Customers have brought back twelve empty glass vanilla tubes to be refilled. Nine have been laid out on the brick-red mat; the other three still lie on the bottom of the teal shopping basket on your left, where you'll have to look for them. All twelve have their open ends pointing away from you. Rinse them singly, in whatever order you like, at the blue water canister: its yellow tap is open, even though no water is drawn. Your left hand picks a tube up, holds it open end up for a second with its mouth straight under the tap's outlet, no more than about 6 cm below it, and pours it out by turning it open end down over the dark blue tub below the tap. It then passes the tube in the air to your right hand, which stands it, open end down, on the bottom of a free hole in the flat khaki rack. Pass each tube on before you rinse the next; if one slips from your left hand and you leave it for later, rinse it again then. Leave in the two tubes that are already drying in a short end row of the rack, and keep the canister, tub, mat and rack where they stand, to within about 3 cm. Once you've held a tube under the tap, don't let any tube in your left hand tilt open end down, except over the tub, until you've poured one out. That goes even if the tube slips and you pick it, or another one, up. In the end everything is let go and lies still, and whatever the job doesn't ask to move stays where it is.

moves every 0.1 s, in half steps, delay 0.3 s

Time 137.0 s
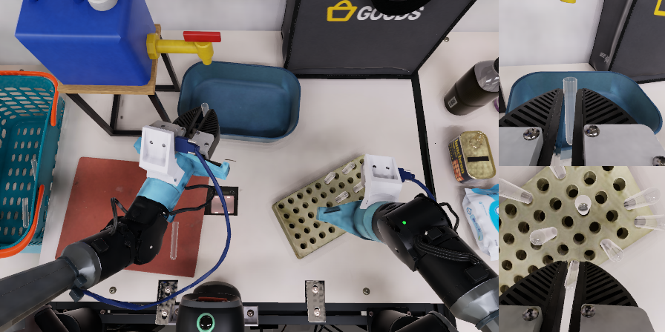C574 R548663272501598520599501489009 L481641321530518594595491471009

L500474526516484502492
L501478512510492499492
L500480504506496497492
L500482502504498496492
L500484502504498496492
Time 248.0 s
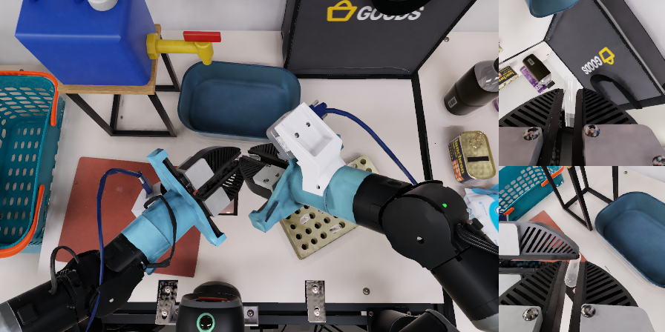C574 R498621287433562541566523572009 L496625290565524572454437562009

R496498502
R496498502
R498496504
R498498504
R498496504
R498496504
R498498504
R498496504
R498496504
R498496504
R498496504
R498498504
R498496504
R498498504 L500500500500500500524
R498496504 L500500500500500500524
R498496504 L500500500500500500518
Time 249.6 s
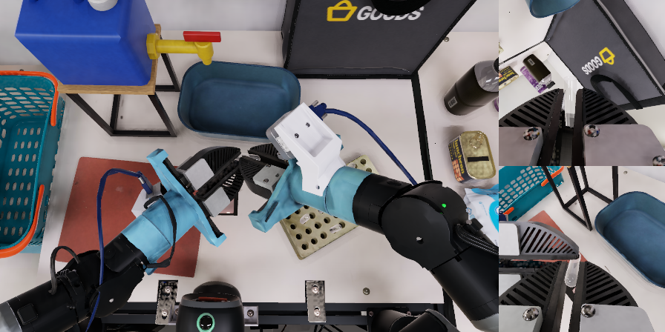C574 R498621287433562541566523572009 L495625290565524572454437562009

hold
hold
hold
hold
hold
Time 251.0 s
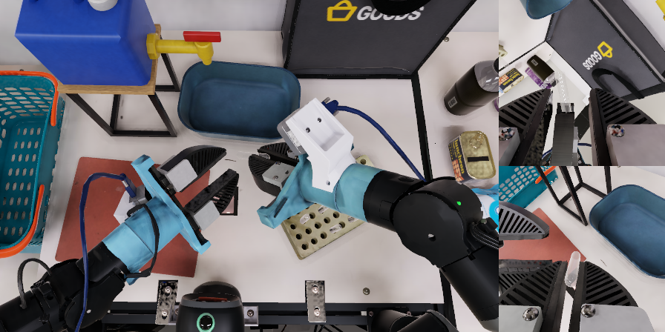C574 R504621286437567540571527565009 L488622286566524571466425557032

R573558419459556470491 L401502491559524611500
R575560421469558467491 L399496494557526615500
R576574429475556464491 L397492494550528620500
R576588435474554462491 L397492494542530623500
R570598451473548466491 L397492492530534626500
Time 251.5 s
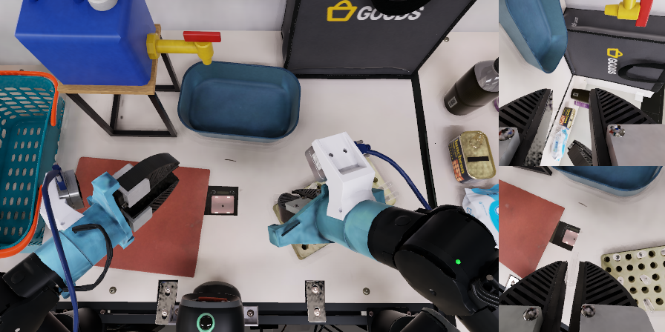C574 R516630271464587534592527527009 L467621284556538573533408522032

R561602464473542470491 L395494494522536626500
R544590480478528480491 L401494493509538616500
R533574489483520486491 L411496494500536604500
R520550498489510493491 L435500496493528577500
R512534499494506497491 L454506498491520555500
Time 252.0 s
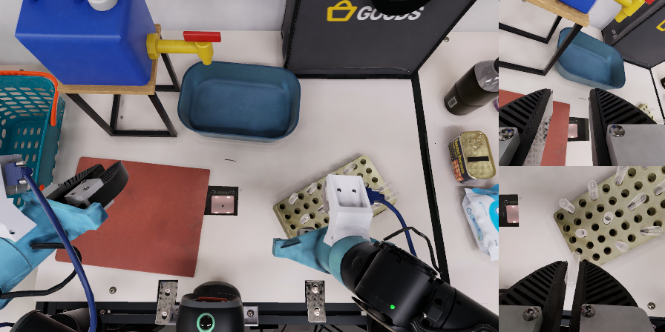C574 R527647261492596525599510495009 L446618283532559574593464488032

R510522495 L474506500493510531500
R509514493 L488506503495504515500
R511512493 L496504504
R511510493496502496491 L500502504
R511510493496502496491 L500502504
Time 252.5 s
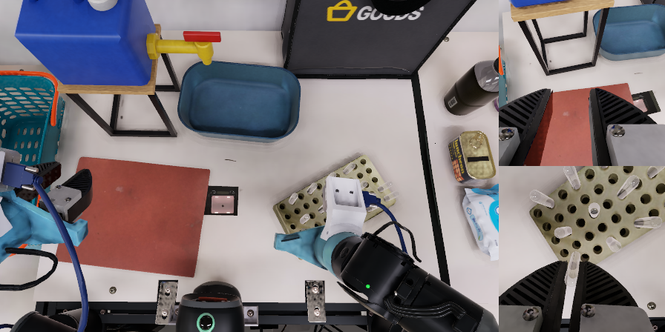C574 R528653262494597523599508491009 L437617282518571568597500475032

R511510491496502496491 L502502504
R511510491496502496491 L502502504
R511510491496502496491 L502502504
R511510491496502496491 L502502504
R511510491496502496491 L502502504
R509510493 L502502504
R508506495 L502502504
R506504497 L502502504
R504502498 L502502504
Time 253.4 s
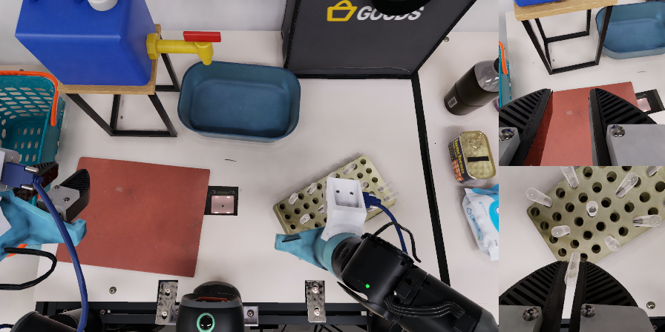C574 R529654261495597522599507490009 L436617282517571568597500475032

R504502498
R504502498
R504502498
R504502498
hold
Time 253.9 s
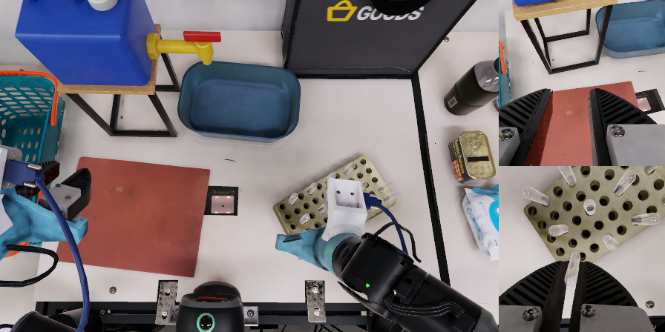C574 R529654261495597522599507490009 L437618282517572568597500475032

R504506498498500496491
R504510496495498494491
R504514496495498492491
R504516496495498492491
R504516496493498493491
R504516498493500493491
R500518500497500494491
R496520502
R496524502
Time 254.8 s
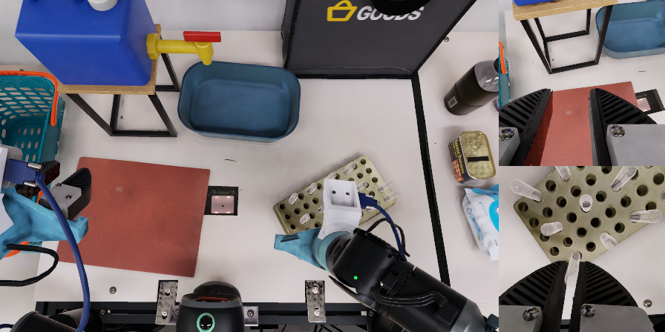C574 R530657261500598518599502490009 L437618282517572568597500475032

R496526504504498502491
R496518504
R494508505
R494502505
R494500505
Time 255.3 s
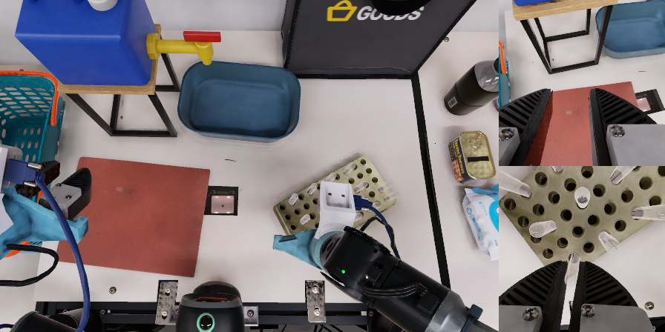C574 R530662260502599517599500489009 L437618282517572568597500475032

R497500506
R497500506
R497500506
R497500506
R496500504
R497500506
R498500504
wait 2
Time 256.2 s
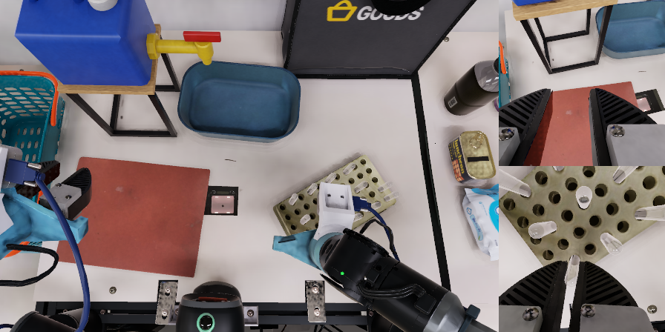C574 R530662260501598517599501489009 L437618282517572568597500475032

hold
hold
hold
hold
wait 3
R498498500500500500517
